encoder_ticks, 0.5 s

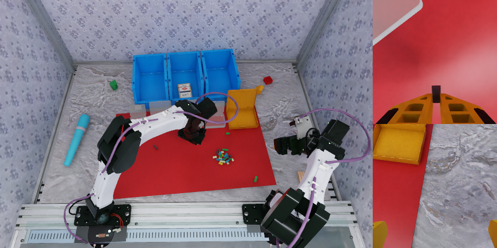R joints -39 58 42 -45 -32 -43, 239 -384 136, 64 16 -75, 23 -97 -1, 94. L joints -53 120 96 -58 -3 -23, 279 -28 59, 13 -8 -99, -47 -88 1, 6. Camera -169 -5 950, 50 0 -86, -1 -100 -1
1601,2713,2525,1537,1682,1554,94,1448,3413,3146,1387,2009,1784,6

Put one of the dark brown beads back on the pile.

1601,2713,2525,1537,1682,1554,94,1336,3544,3339,1304,1992,1671,1
